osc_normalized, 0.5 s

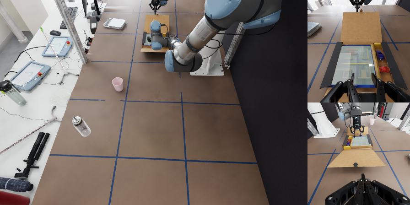R 420 -607 99, 2 66 -75, 100 -3 0, 0. L 402 -221 41, -1 -54 -84, -100 2 0, 60. Camera 372 1111 1020, 2 -57 -82, -100 -3 -1

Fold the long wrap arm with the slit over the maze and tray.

[0.003, 0.008, -0.030, 0.000, 0.000, 0.000, 1.00, 0.000, 0.000, 0.000, 0.000, 0.000, 0.000, -0.36]
